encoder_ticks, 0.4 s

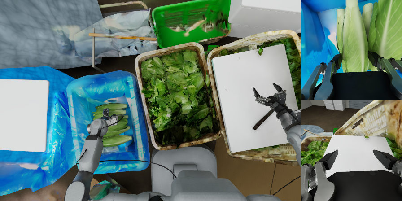R joints -92 6 58 118 90 -33 11, 544 -330 657, 78 22 -58, 27 -96 1, 100. L joints 151 6 -84 -89 -7 12 42, 374 563 355, 19 11 -98, -97 -15 -21, 66. Camera 440 194 1684, 2 6 -100, 0 -100 -6
1001,2117,2708,3391,3076,1672,2173,100,3769,2111,1094,1031,1974,2189,2521,66

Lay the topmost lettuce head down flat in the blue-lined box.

1001,2117,2708,3391,3076,1672,2173,100,3769,2111,1094,1028,1972,2188,2523,60
